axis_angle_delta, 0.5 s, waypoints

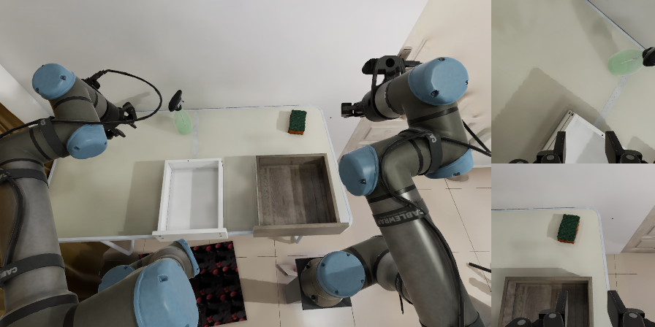R 373 -358 440, 51 1 -86, -2 -100 -3, 39. L 446 301 330, 31 -8 -95, 54 -80 25, 39. Camera -84 -40 1028, 48 -2 -88, -6 -100 -1

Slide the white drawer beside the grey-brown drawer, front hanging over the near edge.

right position: 0.0 0.0 0.0; rotation: 0.14 0.63 -0.76 0.1; gripper: 3.9
left position: -3.5 3.7 6.0; rotation: 0.43 -0.36 -0.83 21.5; gripper: 4.0
